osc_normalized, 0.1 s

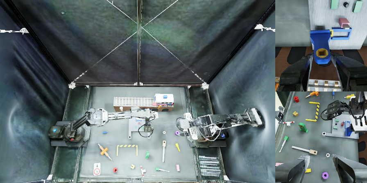R -28 -240 286, -6 59 -80, 99 12 2, 43. L 113 -61 112, 18 -2 -98, -5 100 -3, 30. Camera -228 7 1228, 44 0 -90, 0 -100 0

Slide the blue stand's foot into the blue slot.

[0.000, 0.000, 0.000, 0.000, 0.000, 0.000, -0.39, 0.013, 0.005, -0.010, 0.014, -0.024, -0.007, 0.45]
